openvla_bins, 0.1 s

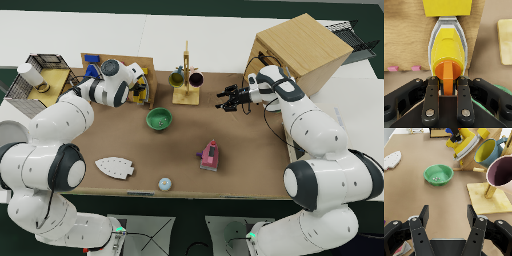R 127 -132 1029, -86 13 50, 15 -87 48, 64. L -295 -206 1127, 3 5 100, 99 11 -4, 25. Camera 1046, 1 -48 -88

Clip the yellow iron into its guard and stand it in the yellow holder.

128 128 128 128 128 128 186 128 127 128 129 128 128 0
